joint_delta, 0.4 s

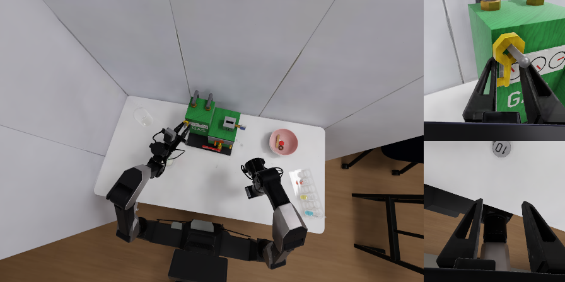R joints 26 117 -102 85 -1 1, 256 -214 125, -19 -9 -98, 42 -91 0, 39. L joints -16 124 -53 -74 -9 0, 512 150 186, 90 -44 2, -44 -90 -1, 26. Camera 235 -16 952, 27 4 -96, 16 -99 0

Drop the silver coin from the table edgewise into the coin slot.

R497507633358499497501 L513443633435486498501
